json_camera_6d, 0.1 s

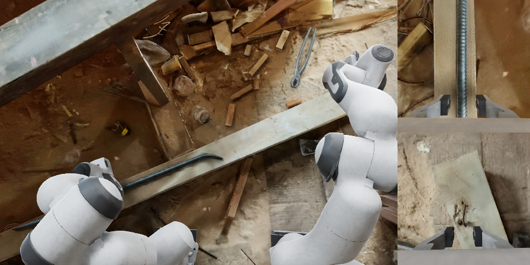R 602 -180 1216, 10 24 96, 4 97 -25, 28. L -341 220 1235, 13 32 94, -34 -87 35, 37. Camera 1317, -10 -24 -97
{"right": {"position": [0.602, -0.180, 1.216], "rotation": [0.994, -0.066, -0.087, 0.042, 0.968, -0.248], "gripper": 0.028}, "left": {"position": [-0.341, 0.220, 1.235], "rotation": [-0.932, 0.363, 0.007, -0.338, -0.875, 0.347], "gripper": 0.037}}

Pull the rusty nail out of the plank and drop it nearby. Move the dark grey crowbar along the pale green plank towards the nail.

{"right": {"position": [0.602, -0.180, 1.219], "rotation": [0.994, -0.057, -0.090, 0.033, 0.968, -0.249], "gripper": 0.028}, "left": {"position": [-0.340, 0.221, 1.238], "rotation": [-0.929, 0.369, 0.003, -0.345, -0.873, 0.345], "gripper": 0.038}}
